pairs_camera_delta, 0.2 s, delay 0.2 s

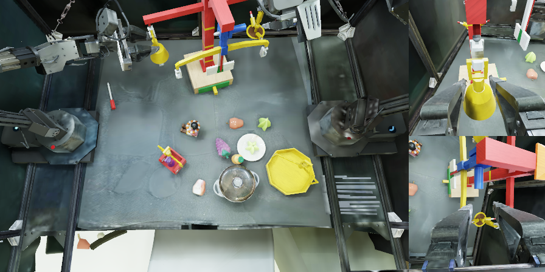R 129 -257 513, -56 -4 83, -28 -93 -23, 27. L -149 -275 710, 93 -21 32, 30 92 -27, 30. Camera 828, 0 -29 -96

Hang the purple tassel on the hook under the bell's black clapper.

R: position x=+0 y=+0 z=+0 rotation rx=+0.0 ry=+0.0 rz=-0.1 grip=+1 | L: position x=+0 y=+1 z=+0 rotation rx=-0.4 ry=+0.4 rz=-0.1 grip=+2
